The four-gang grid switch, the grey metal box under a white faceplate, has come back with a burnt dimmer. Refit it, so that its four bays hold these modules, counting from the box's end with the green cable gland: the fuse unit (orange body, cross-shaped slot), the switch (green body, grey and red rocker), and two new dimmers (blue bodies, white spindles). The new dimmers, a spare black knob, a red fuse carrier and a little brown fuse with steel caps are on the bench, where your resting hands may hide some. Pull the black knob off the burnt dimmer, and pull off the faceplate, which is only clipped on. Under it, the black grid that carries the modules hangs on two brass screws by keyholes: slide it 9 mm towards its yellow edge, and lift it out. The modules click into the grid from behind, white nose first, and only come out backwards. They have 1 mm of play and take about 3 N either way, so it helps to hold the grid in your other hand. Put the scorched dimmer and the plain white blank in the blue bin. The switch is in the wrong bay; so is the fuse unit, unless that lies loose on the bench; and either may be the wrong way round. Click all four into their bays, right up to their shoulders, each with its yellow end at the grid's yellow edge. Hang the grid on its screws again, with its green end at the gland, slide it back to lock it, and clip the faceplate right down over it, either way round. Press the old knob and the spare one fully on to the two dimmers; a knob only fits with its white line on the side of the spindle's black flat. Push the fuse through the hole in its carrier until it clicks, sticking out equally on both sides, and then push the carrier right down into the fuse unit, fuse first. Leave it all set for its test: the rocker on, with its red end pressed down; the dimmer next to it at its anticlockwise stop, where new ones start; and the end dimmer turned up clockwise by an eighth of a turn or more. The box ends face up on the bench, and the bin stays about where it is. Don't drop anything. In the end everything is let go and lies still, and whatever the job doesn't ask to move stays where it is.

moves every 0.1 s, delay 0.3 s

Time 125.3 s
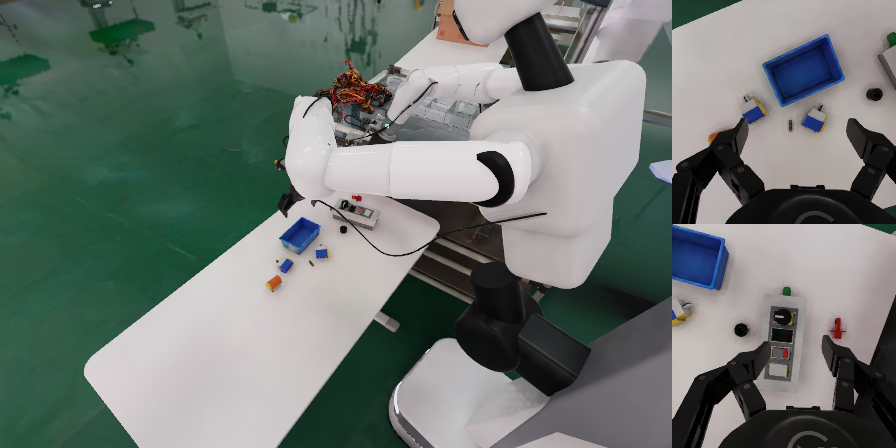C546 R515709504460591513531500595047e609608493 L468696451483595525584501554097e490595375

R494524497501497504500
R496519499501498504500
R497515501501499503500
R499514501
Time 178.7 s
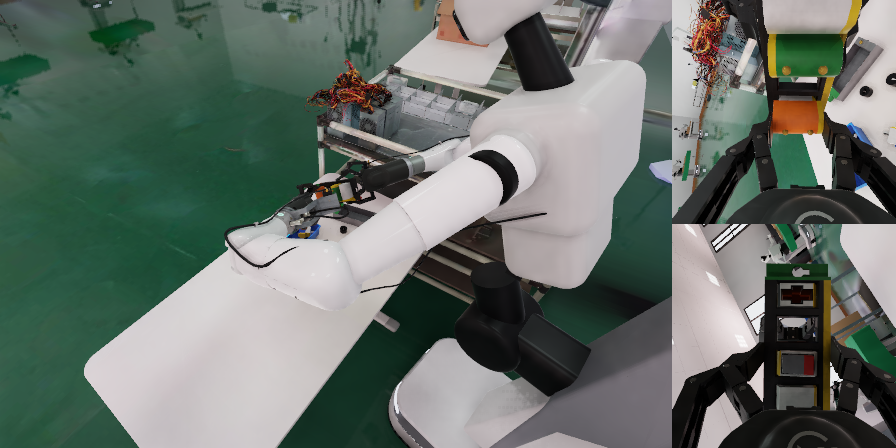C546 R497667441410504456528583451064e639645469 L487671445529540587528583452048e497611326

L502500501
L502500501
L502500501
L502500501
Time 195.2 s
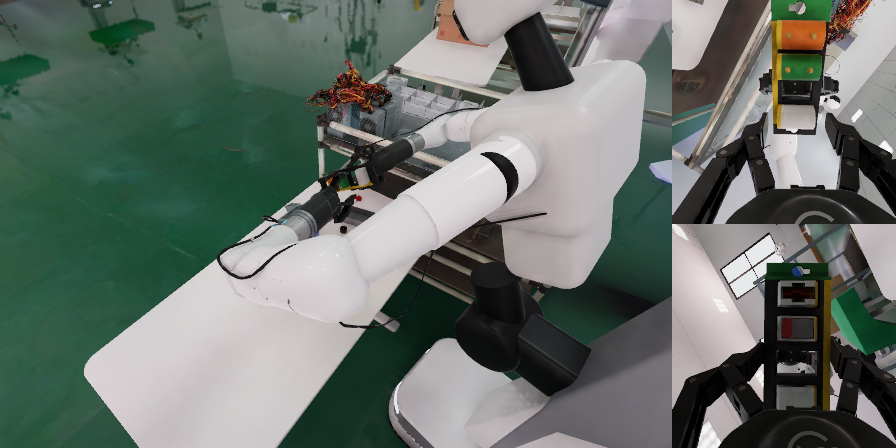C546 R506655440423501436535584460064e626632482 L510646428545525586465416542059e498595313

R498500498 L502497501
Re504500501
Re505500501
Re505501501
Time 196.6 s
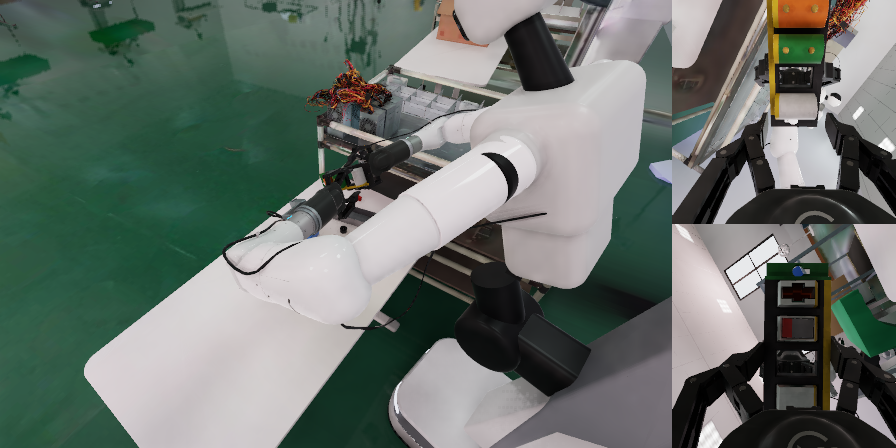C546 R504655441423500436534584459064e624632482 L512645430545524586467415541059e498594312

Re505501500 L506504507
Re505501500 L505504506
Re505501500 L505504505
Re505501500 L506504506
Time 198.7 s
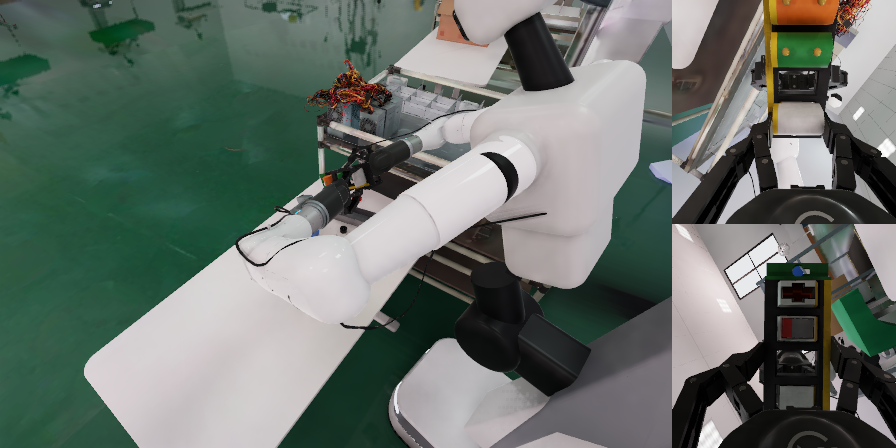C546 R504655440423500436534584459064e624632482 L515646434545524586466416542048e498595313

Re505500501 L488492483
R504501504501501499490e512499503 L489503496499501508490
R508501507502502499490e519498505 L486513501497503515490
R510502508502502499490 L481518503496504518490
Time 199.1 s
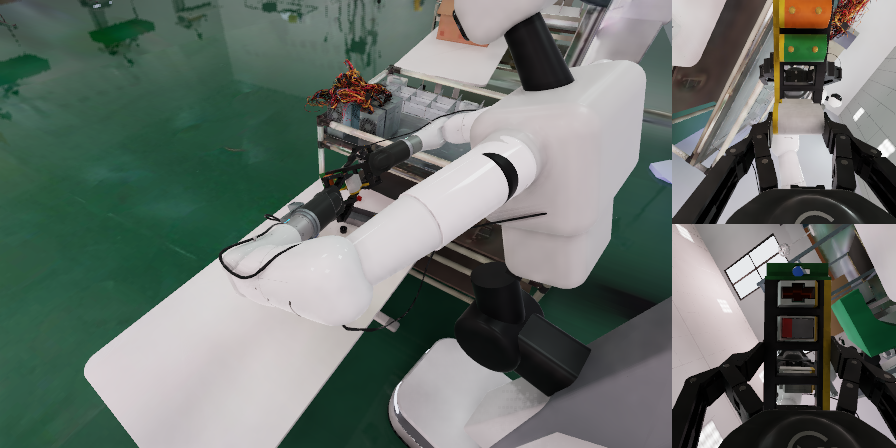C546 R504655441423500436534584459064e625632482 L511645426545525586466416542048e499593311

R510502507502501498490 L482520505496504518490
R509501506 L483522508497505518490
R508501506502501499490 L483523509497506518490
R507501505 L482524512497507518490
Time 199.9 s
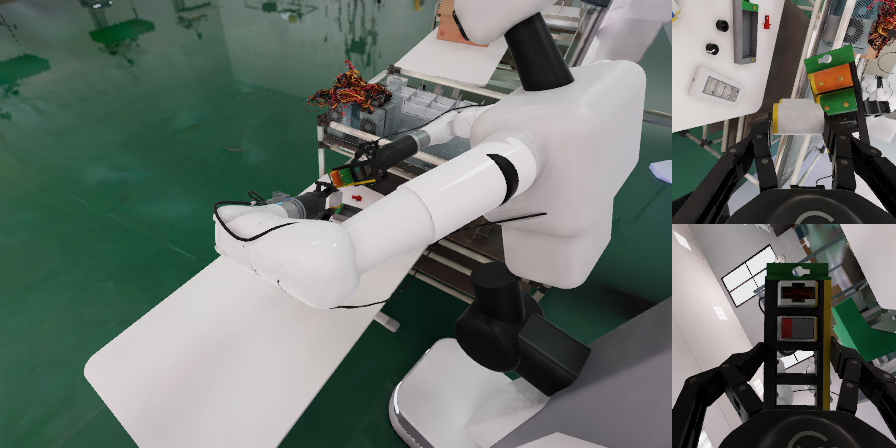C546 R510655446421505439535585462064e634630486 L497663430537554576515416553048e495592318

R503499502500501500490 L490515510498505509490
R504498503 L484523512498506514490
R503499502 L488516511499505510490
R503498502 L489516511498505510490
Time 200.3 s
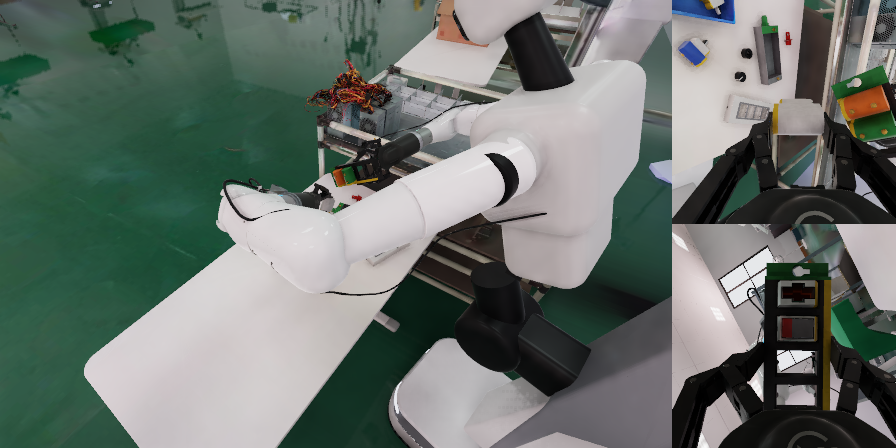C546 R511655448421506439535586463064e636629486 L493671433533563571533422554048e492593323

R503498502 L484523514497507514490
R503498502 L490516511499506510490
R503498502 L490516512499506510490
R503497502501500500490 L483524513497507513490
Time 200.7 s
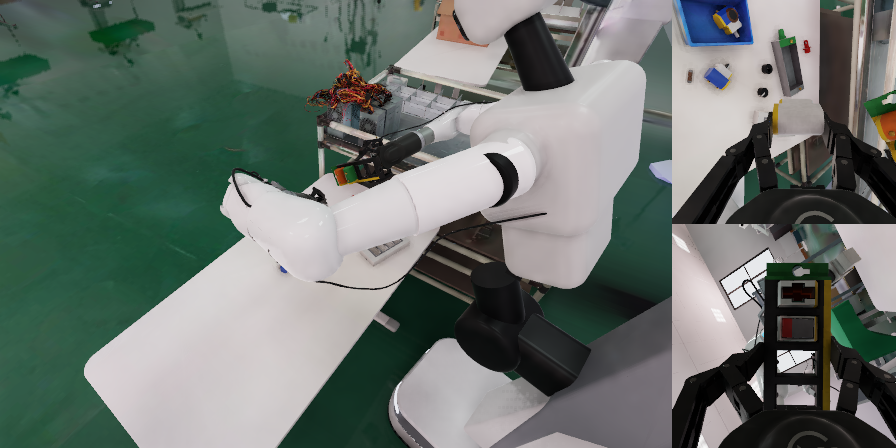C546 R512654449421506440535586462064e638629487 L487680437527570566550431553048e490594329

R502497502 L490516512498505509490
R502498502 L488515513498505510490
R503499502 L484523514497508514490
R502498501 L491515512498507510490
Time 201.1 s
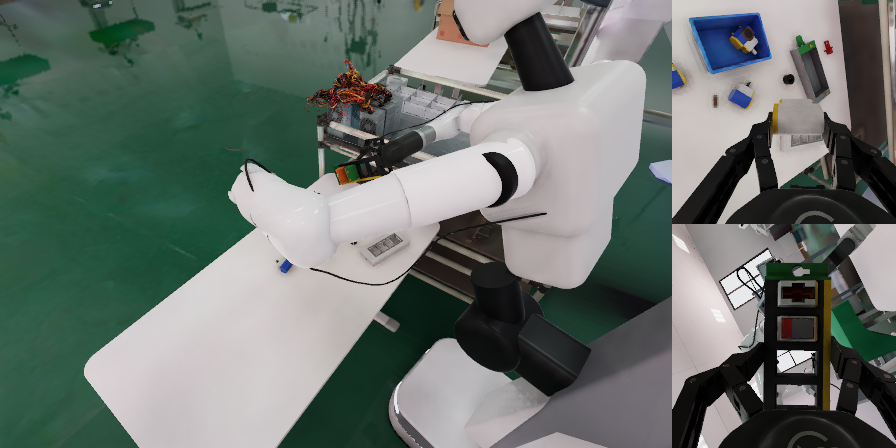C546 R513654449420506440535586463064e639628487 L483688441522576561564442549048e488595336

R502497501 L489516512498506510490
R503497502 L482523515497508514490
R502498501 L490515512498506509490
R502498502 L490514512498506509490
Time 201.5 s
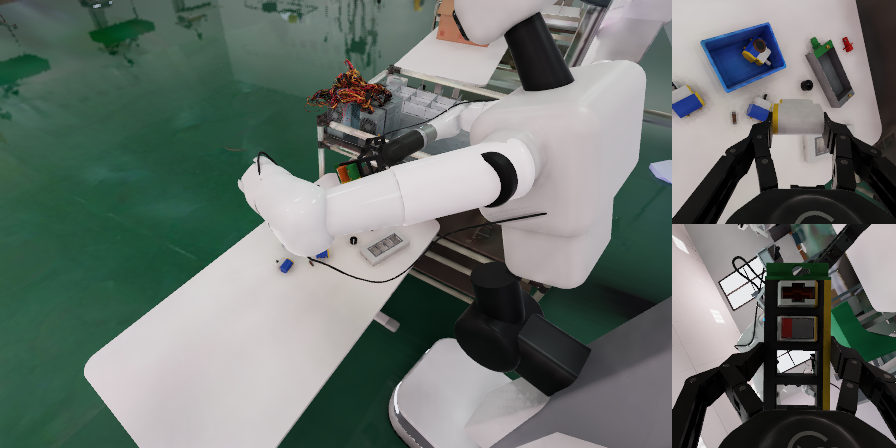C546 R514654450420507440535586463064e640628488 L479696445515581557576454545048e487596343

R502497502499500501490 L483521514497508514490
R503497503 L484524518496510516490
R503497502498499500490 L485523518495510515490
R503496501 L484522517495510515490
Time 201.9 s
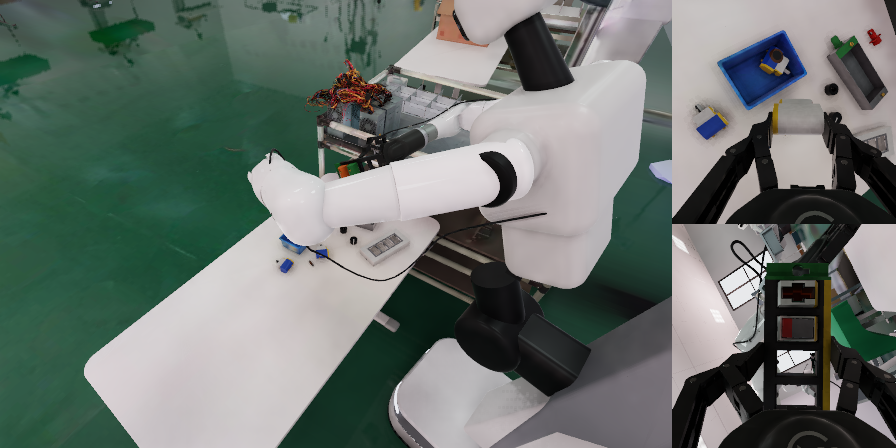C546 R515653451420507440535586463064e640627488 L472706450506586551588472537048e487598352

R502496500 L484521517495511516490e506510529
R503498499498499501490 L485520515494510516490
R504499500 L489518513495509513490
R502498499 L492511510497507509490
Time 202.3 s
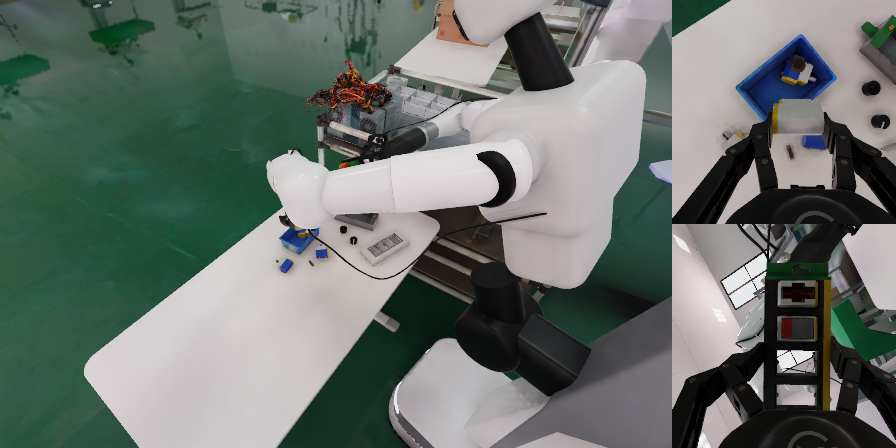C546 R516652453421506439535585462064e639627488 L466716456493589544597495525048e488601363

R501496499 L492509507496505508490
R502497500499499501490 L492509506496505508490
R502498501 L494507508497505508490
R501498500 L493505506497504507490
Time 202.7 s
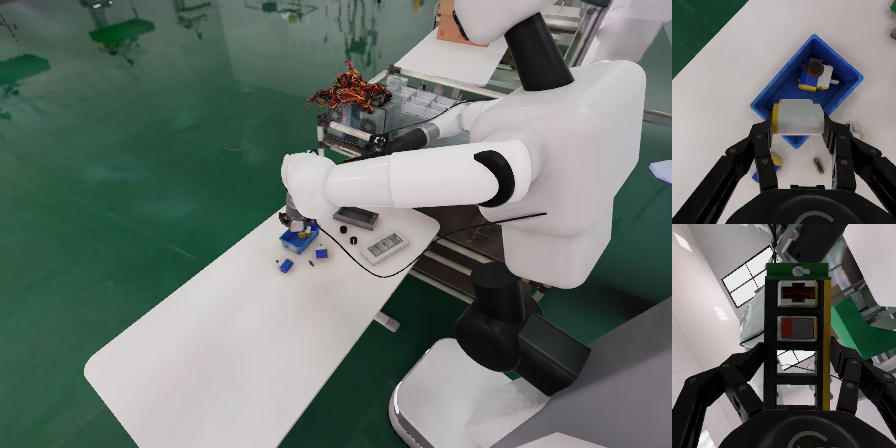C546 R517652453421505439535585461064e638627488 L463722459485590540598509516048e491603371

R500497498 L498504504498503504490
R501498499499500501490 L497503504498502503490
R501498500 L495505502498503505490
R501499499498499500490 L496505504497504506490
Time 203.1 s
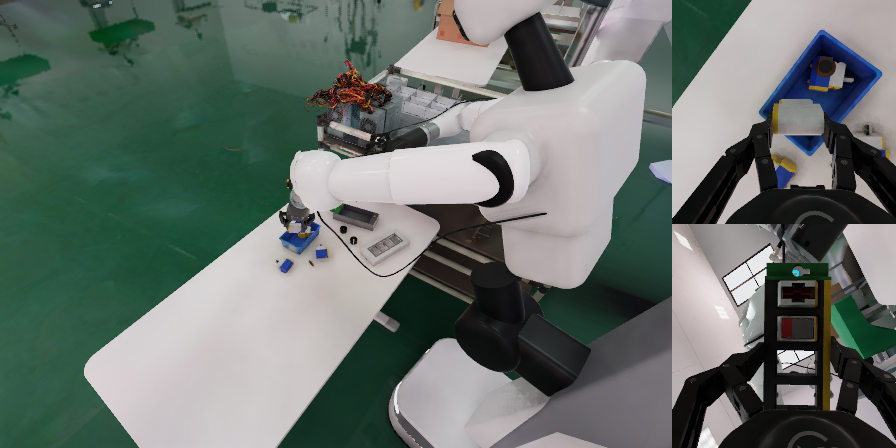C546 R518652454421504438535585461064e637627488 L461725461479591537598519509048e493604377

R501498498 L497505503497504506490
R501498498 L498502504498502503490
R501499498 L499501501
R500499498
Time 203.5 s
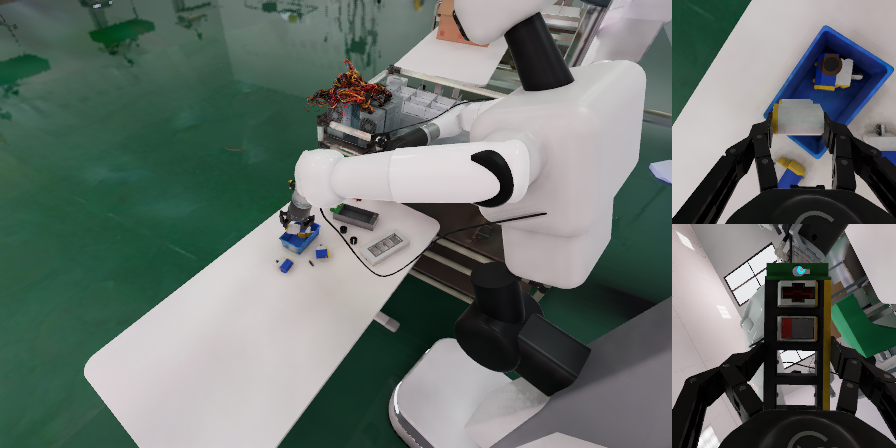C546 R518652454421503438535584459064e636627488 L459727462474590534596526505048e494605381

R500499498 L499499502
R500499498 L499499502
hold
hold
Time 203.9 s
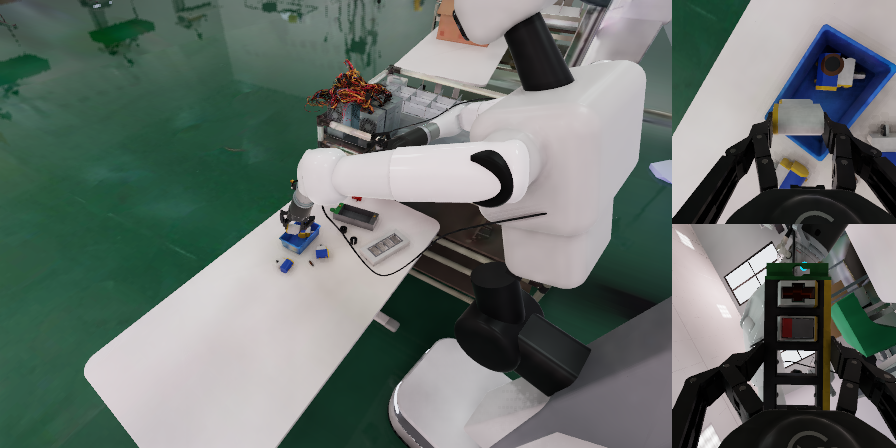C546 R518652454421503438535584459064e636627488 L459728462473590533596528503048e495606383

hold
L499509500
L499518500
L502521499
L503517501
L502509502
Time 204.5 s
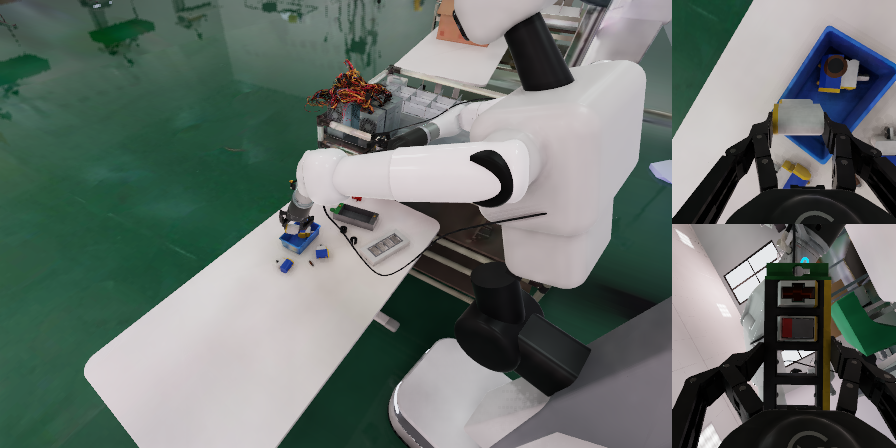C546 R518652454422502438535584459064e635627488 L458731462473590533596528503048e496607383

L502508501
L500508501
L501509500
L501508500
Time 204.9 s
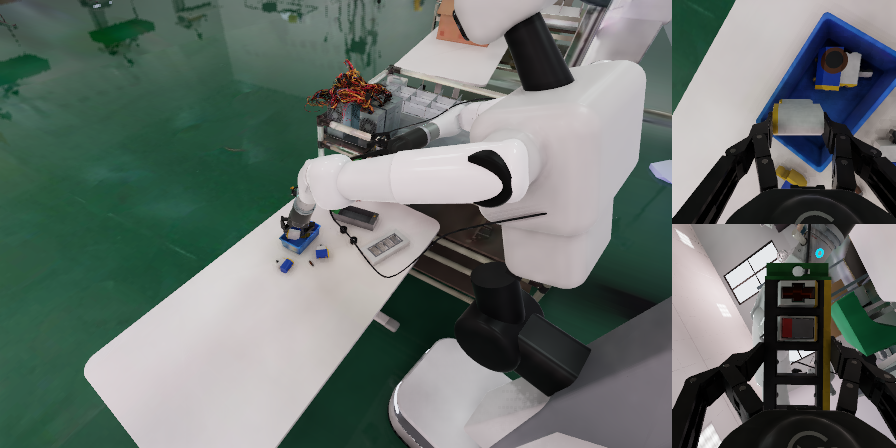C546 R518652454422502438535584459064e635627488 L458736462473590533596528503048e499611385

L501508501
L501508500
L502506501
L501503501
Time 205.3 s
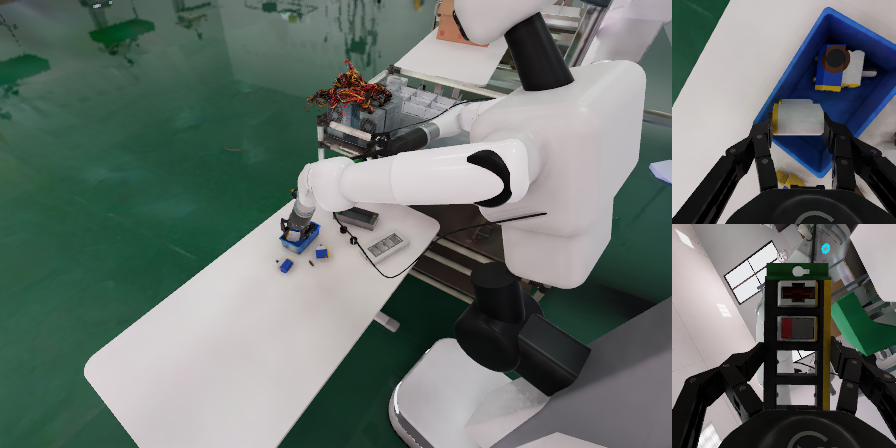C546 R518652454422502438535584459064e635627488 L458739462473590533596528503048e500613386

Le500504496
Le499503495
L500502498
L500501497
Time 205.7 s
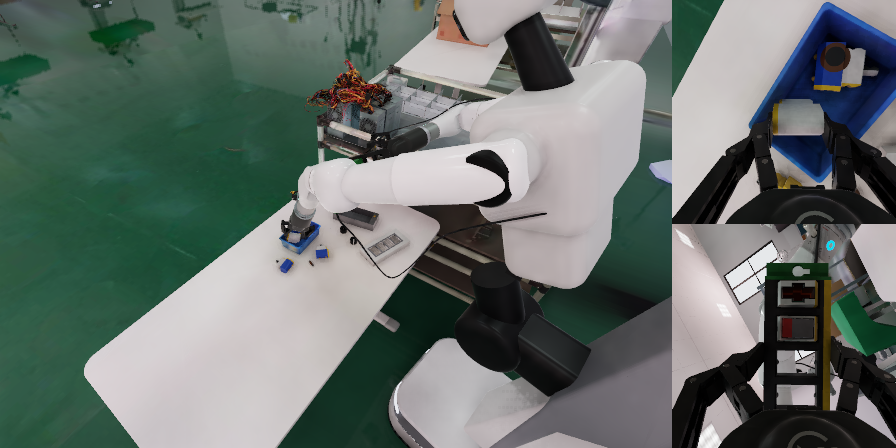C546 R518652454422502438535584459064e635627488 L458740463473590533596528503048e501615386

hold
hold
hold
hold
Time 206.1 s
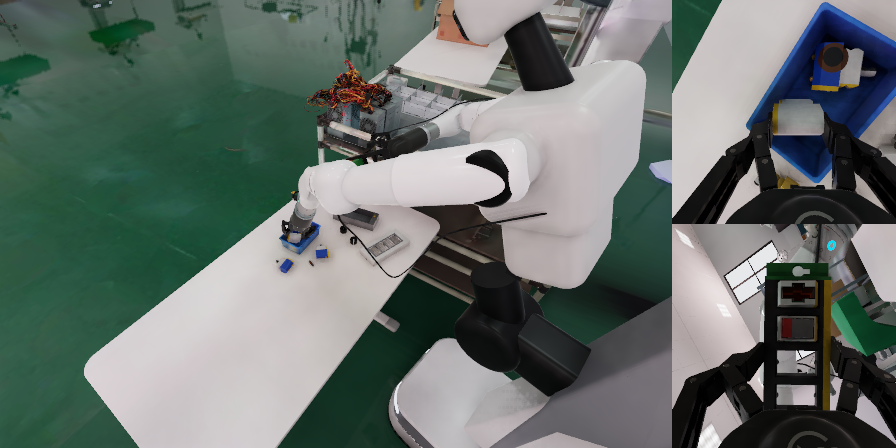C546 R518652454422502438535584459064e635627488 L459741462473590533596527503048e502615386

L499501499501500500514
L500501500501500500511
L500501500500500500508
L502500501
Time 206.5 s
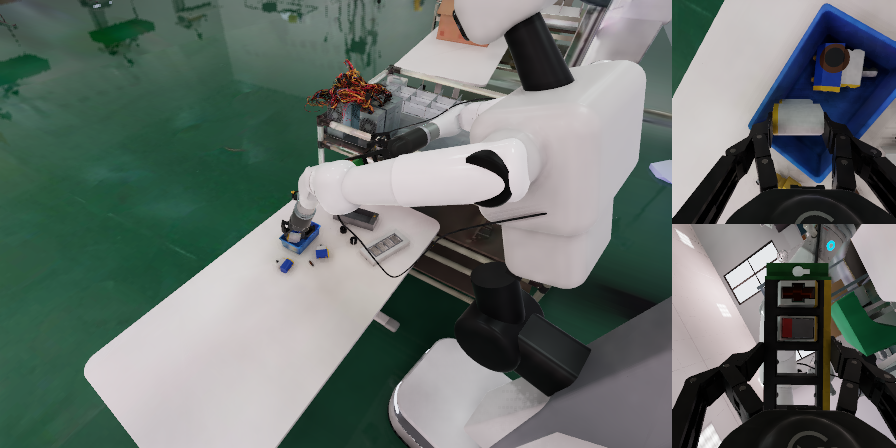C546 R518652454422502438535584459064e635627488 L458740462473590534596528503048e502615386

hold
hold
hold
hold
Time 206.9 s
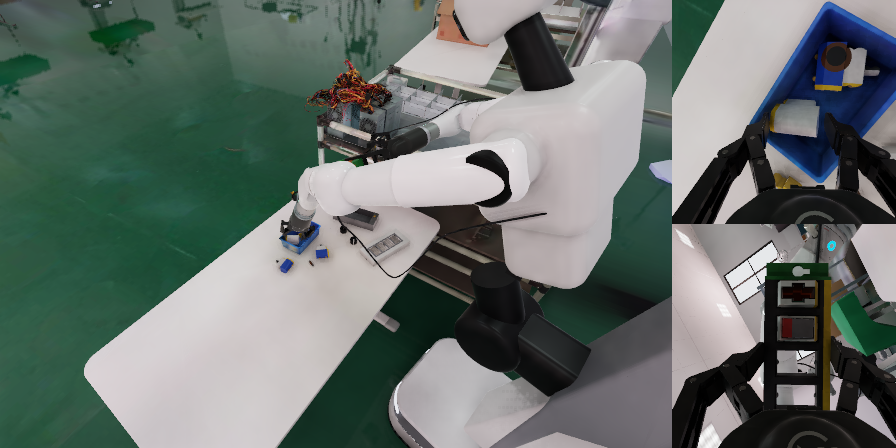C546 R518652454422502438535584459064e635627488 L458741462473590534596528503057e501616385

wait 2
L499491499
L499482500
L498475499
L500475497502500500500
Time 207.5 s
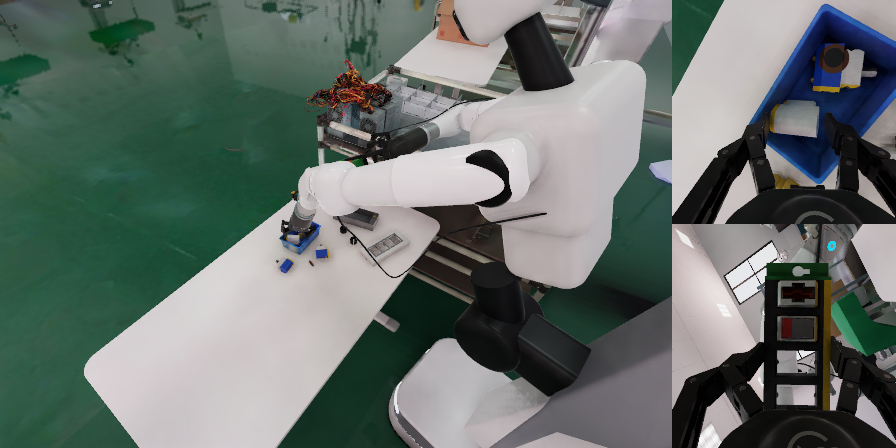C546 R518652454422502438535584459064e635627488 L459740462473590534596527503057e501615385

L510482487505500496507
L517488478508499493507
L512493480507498495505
L515500481507498496500
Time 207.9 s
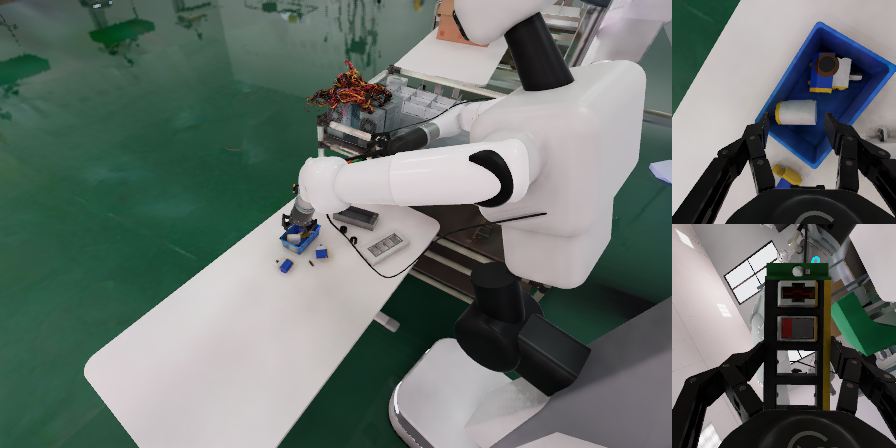C546 R518652454422502438535584459064e635627488 L462732462475590536597525503058e496610379

L523503483509499495500
L522507479508499495500
L520508482508498495500
L520509488508498495500
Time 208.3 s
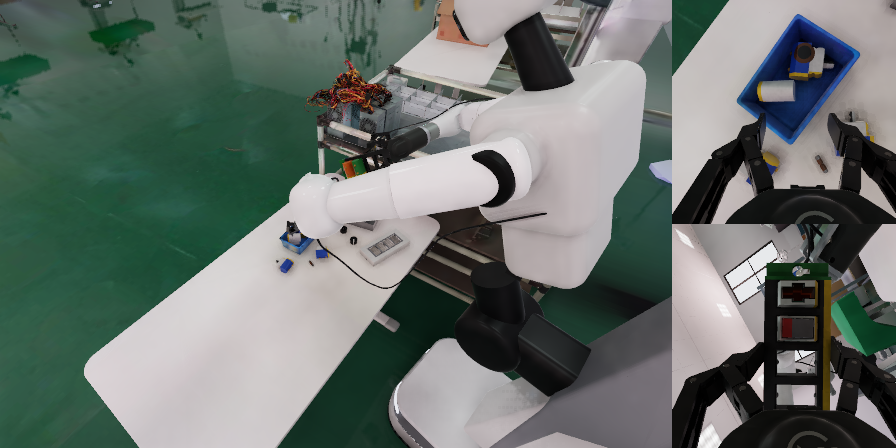C546 R518652454422502438535584459064e635627488 L469730454482587546598517508064e491610361

L518510488507498496500
L514506491506498497500e511515475
L507503495503500499500
L505503498503499499500
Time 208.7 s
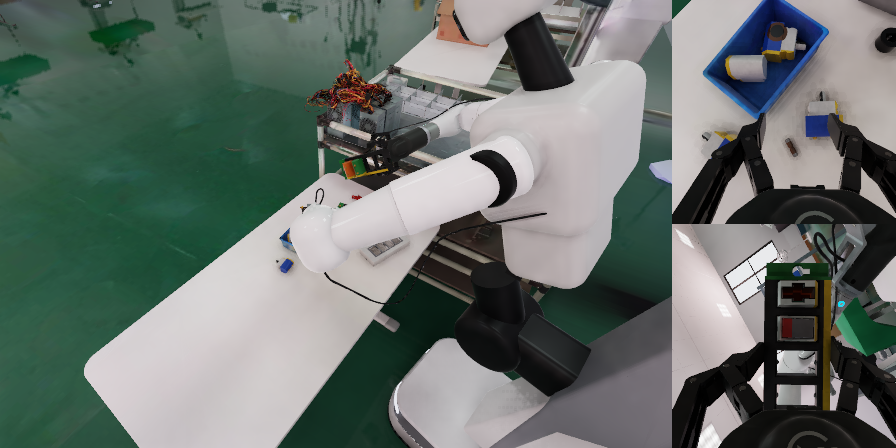C546 R518652454422502438535584459064e635627488 L479734447487583555599508512064e493615347

L507503500504499498500
L507506496503499498500
L504504498503499499500
L504503498503499499500
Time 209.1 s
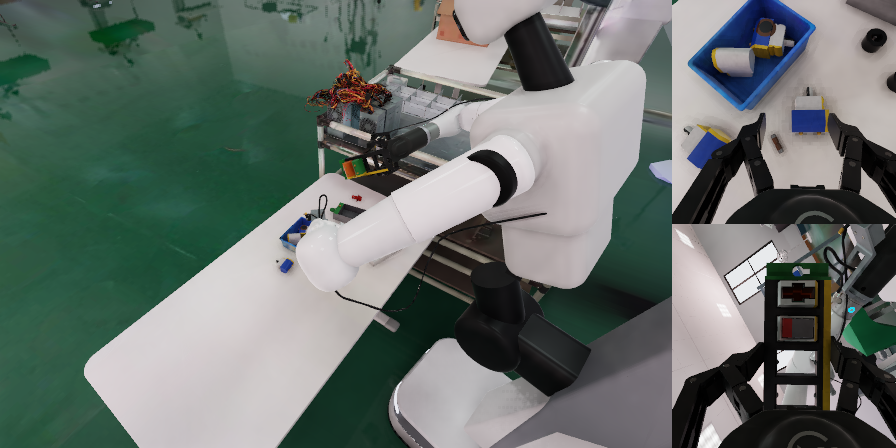C546 R518652454422502438535584459064e635627488 L483735446488580559599505513064e496619340

L504503498
L503503498502499499500
L503503499
L500502499
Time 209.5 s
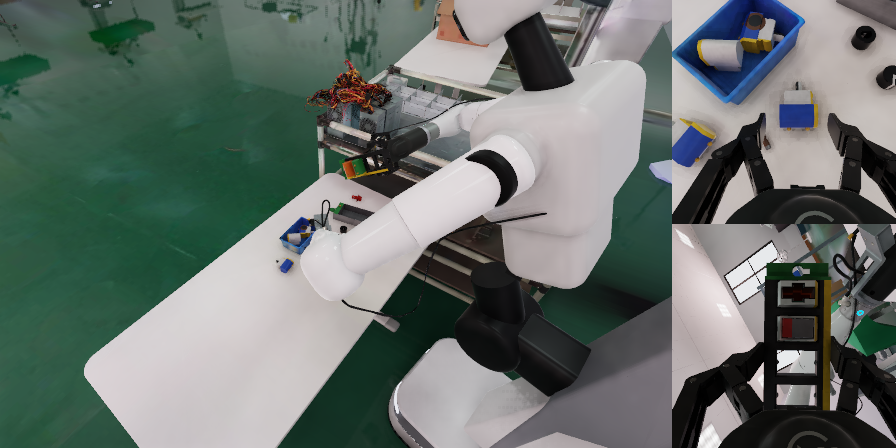C546 R518652454422502438535584459064e635627488 L486737445490578562599502515064e499621337

L498500500
L498499501
L498499501
hold
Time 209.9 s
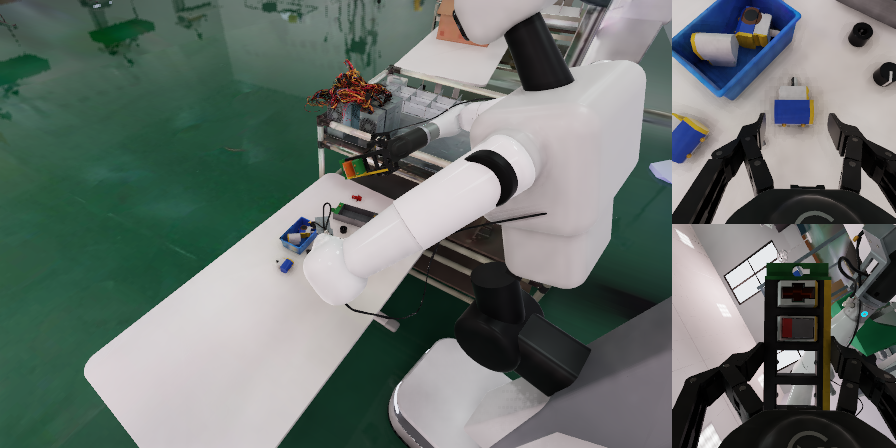C546 R518652454422502438535584459064e635627488 L487738444490577563599501515064e500622336

hold
L499506502
L499513504501499500500
L503511503
L503508503
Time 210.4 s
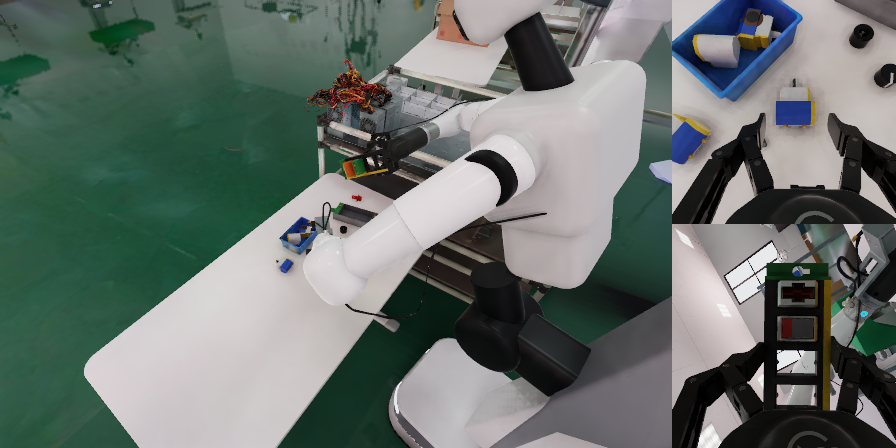C546 R518652454422502438535584459064e635627488 L487738444490577563599501515064e500623336

L500508505
L501510504
L501507505
L500505505
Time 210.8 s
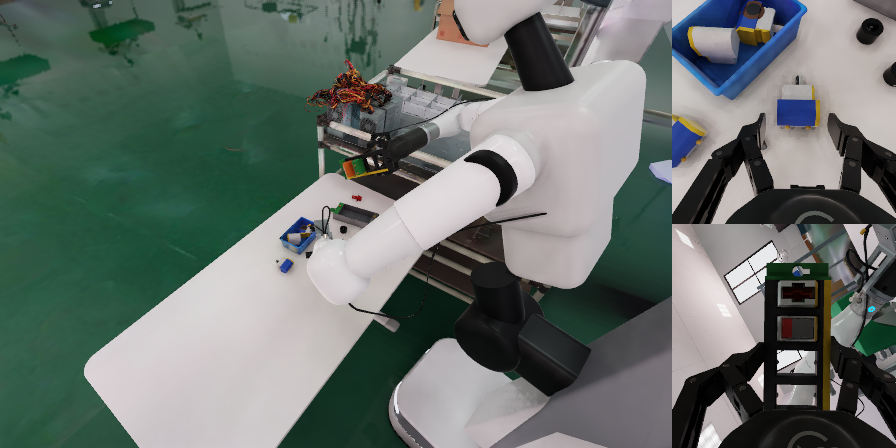C546 R518652454422502438535584459064e635627488 L486743445489576564599501516064e501625338

L501505505
L501505505
L501506504
L500503503
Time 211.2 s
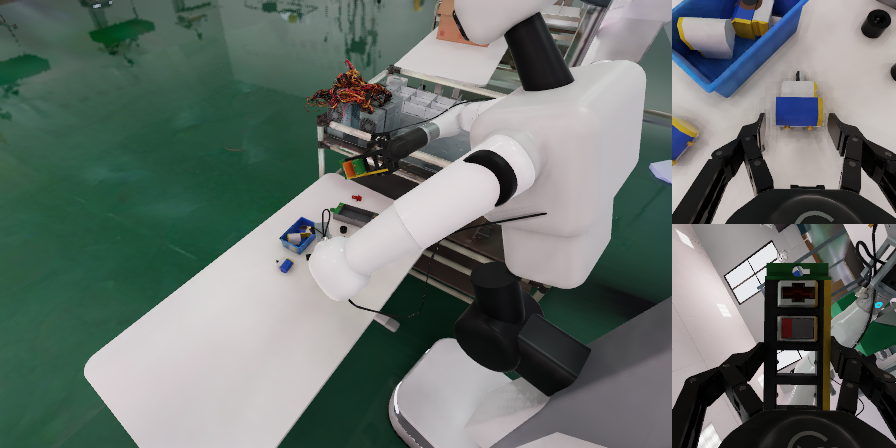C546 R518652454422502438535584459064e635627488 L486746446489576564599501516064e502627341

L500500503500500500468
L500499503500500500468
L500499503500500500478
L501499503501501500485
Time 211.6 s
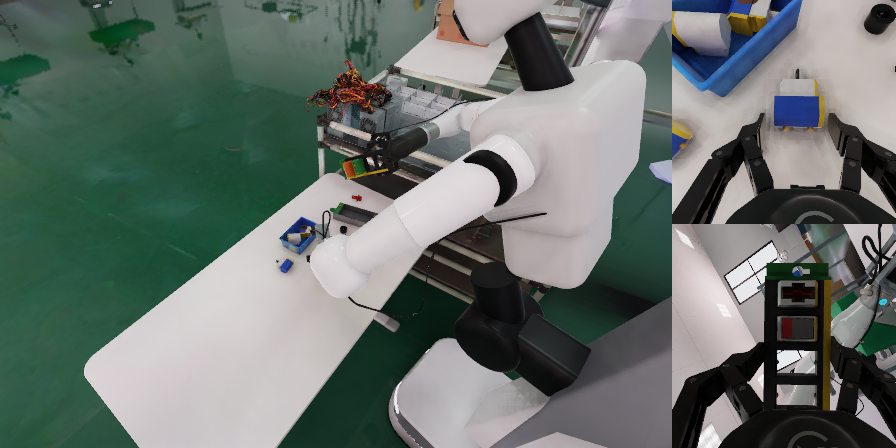C546 R518652454422502438535584459064e635627488 L486749446489576564599501516059e502628343

L501499502501501500485
L500499501500500500485
hold
hold
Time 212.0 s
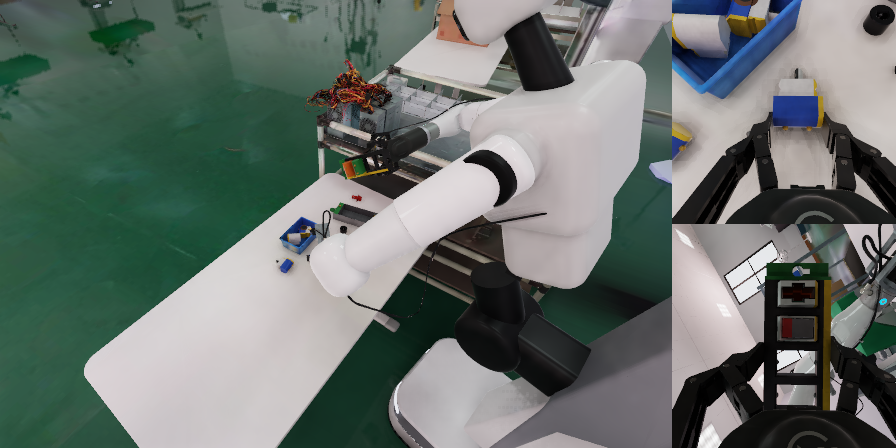C546 R518652454422502438535584459064e635627488 L487748447489576564599501515047e502627344

hold
hold
hold
hold
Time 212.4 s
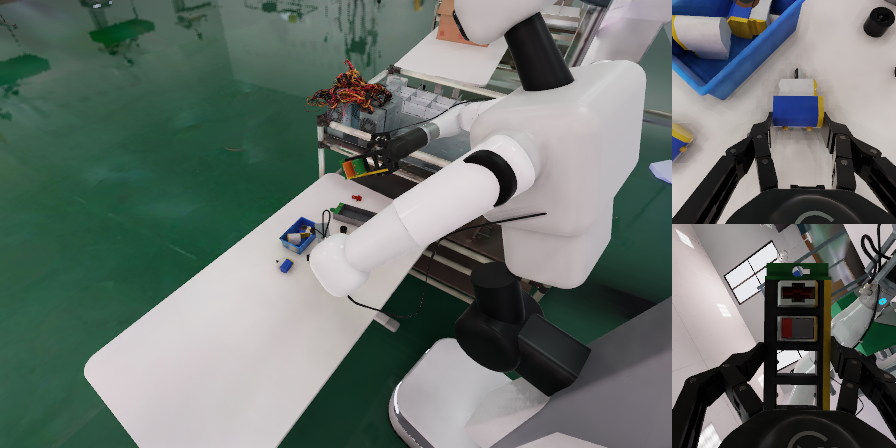C546 R518652454422502438535584459064e635627488 L486748447489576564599501515047e502627343

L499492500
L499483500
R500503500 L498479500
R500505501501500499490 L498480499501501501490
R500517505503501493490 L503482501505505504490
R500529510506502488490 L506483502507509506490
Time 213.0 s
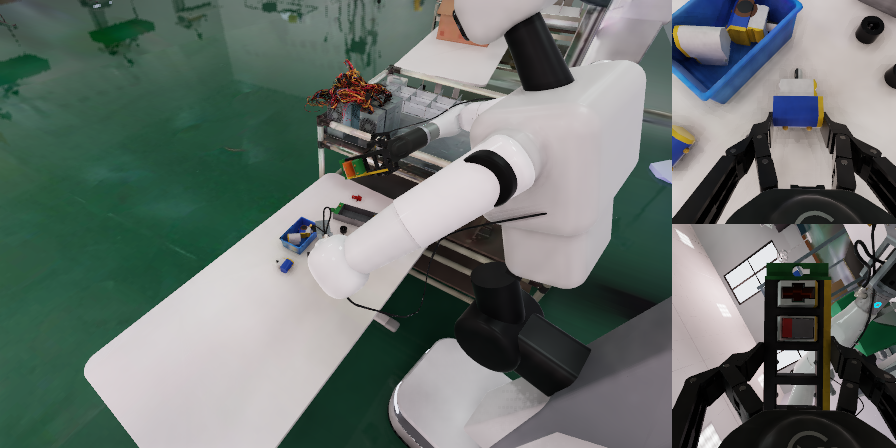C546 R518652454422502438535584459064e636627488 L487744447490576564599501515047e501626341

R501536515507502487490 L511482500508511506490
R501535516507502487490 L510480498508511507490
R500526512505502491490 L506486496506507505490
R499525512505502491490 L507486496506507505490
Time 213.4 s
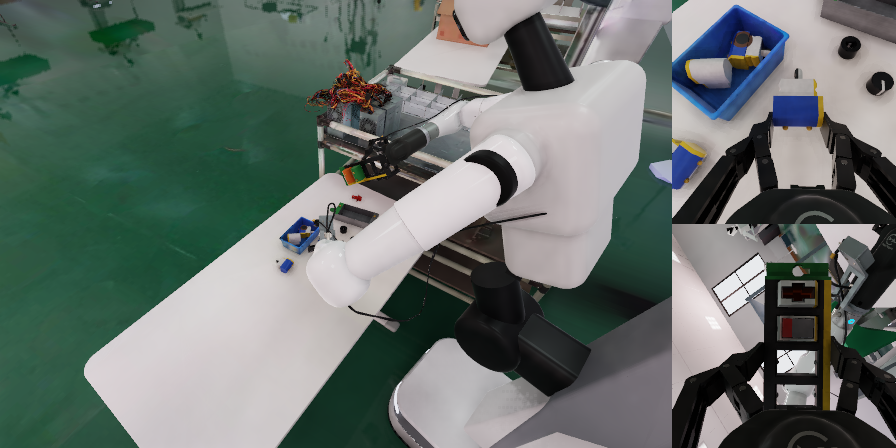C546 R518660456422514439544582462064e638625490 L489736449492570571600506506047e501624336

R499532513505502488490 L508480497508509506490
R498525513505501491490 L506485495506507505490
R497525513505502491490 L507485494506507506490
R496531513505502489490 L510480495508509507490
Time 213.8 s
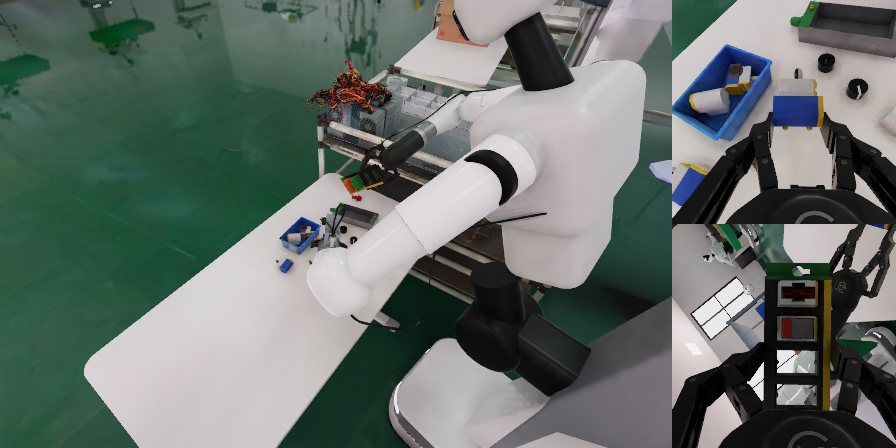C546 R518673460424530442556576466064e638621492 L493729448496562578599514494047e502623330

R497525510504501492490 L507484496506507505490
R496524511503502491490 L508483497506507506490
R495530512504503487490 L512479499508509508490
R495522510504502491490 L507485498506506505490
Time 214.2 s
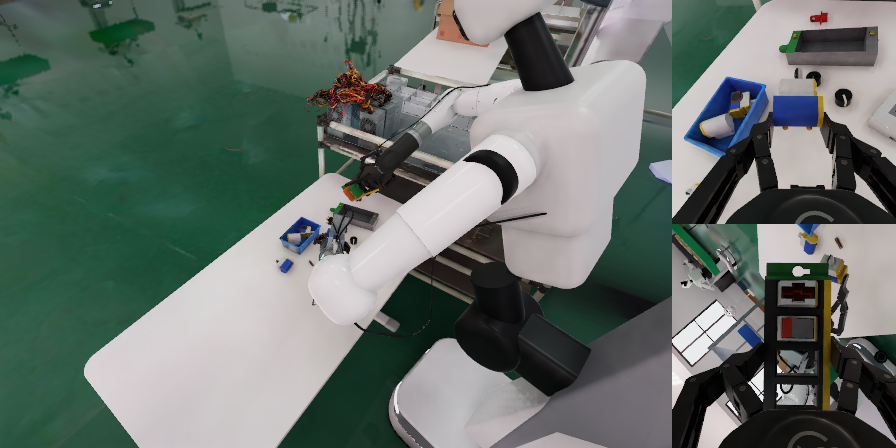C546 R518684465428544446565569470064e634617494 L497721447500553585596524485047e503622326

R494519507504501492490 L508485503507506505490
R494528509503502488490 L512480508509509508490
R492524507504502489490 L515481516509509508490e500507512
R493514501503501491490 L511485519508507506490
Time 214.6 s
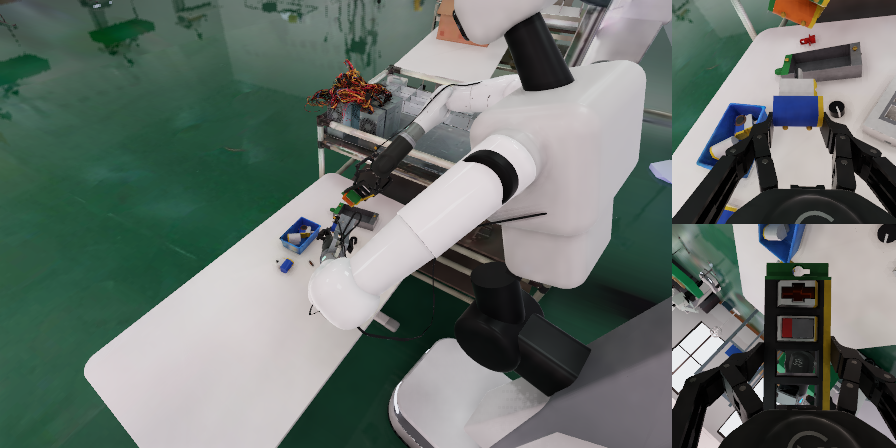C546 R517696469435558451575558470064e627614495 L500714447505544590590536477047e504622325

R495510501502500493490 L508488518506505504490
R496506503501500496490 L506493511504503503490
R498503500 L506495509
L505496508
